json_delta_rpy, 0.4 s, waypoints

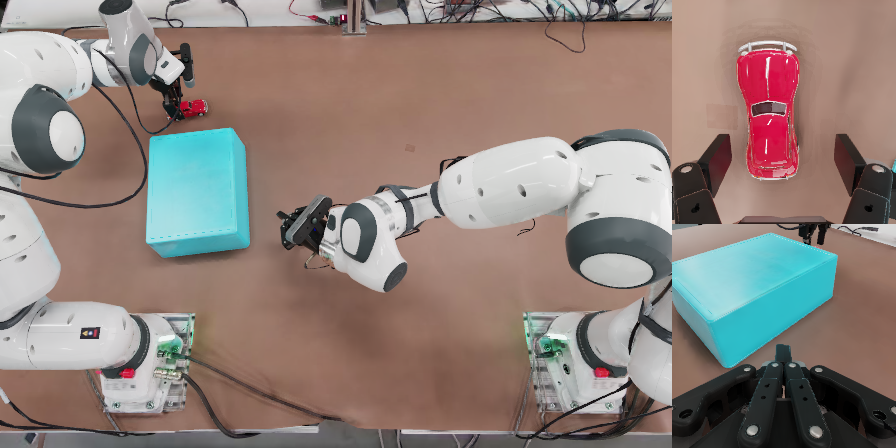R 293 183 118, 54 70 -47, 79 -61 -1, 1. L 663 510 47, -2 0 -100, -98 -21 2, 75. Camera -49 35 1036, 33 2 -94, 0 -100 -2

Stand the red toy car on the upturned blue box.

{"right": {"rotation": {"roll": -0.1, "pitch": 0.0, "yaw": 0.1}, "grip": 0.00}, "left": {"position": {"x": 9.9, "y": -2.9, "z": -29.5}, "rotation": {"roll": 0.0, "pitch": -1.0, "yaw": 0.6}}}
